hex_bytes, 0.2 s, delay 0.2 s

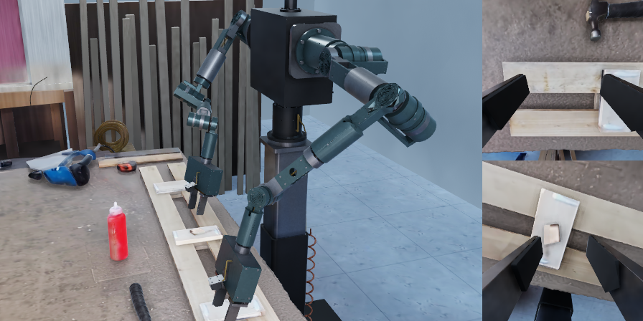R -147 759 1627, -21 97 -13, -55 -1 84, 49. L -40 748 1050, -27 96 -9, -29 1 96, 80. Base. Head 0 55. Camera 878, 0 34 94, 100 0 0

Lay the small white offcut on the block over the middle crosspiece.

7A59BD75F7F97FF7F7631800800800800800800000800800800800800
